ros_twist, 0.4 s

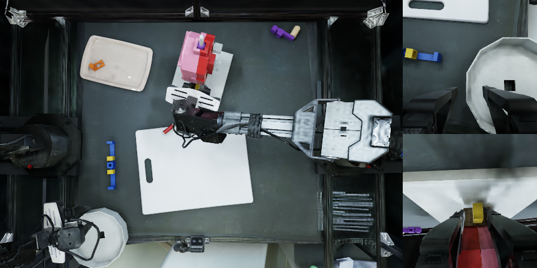R 186 -6 36, 54 -15 -83, 28 96 1, 25. L -212 325 63, 5 -40 -92, -99 -16 1, 36. Camera 15 -8 701, 3 -1 -100, 0 -100 1

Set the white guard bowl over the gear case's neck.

right_twist: {linear: {x: -0.046, y: 0.013, z: 0.003}, angular: {x: 0.02, y: 0.00, z: -0.01}}
right_gripper: {position: 0.015}
left_twist: {linear: {x: 0.002, y: -0.011, z: -0.031}, angular: {x: 0.00, y: 0.00, z: 0.00}}
left_gripper: {position: 0.037}
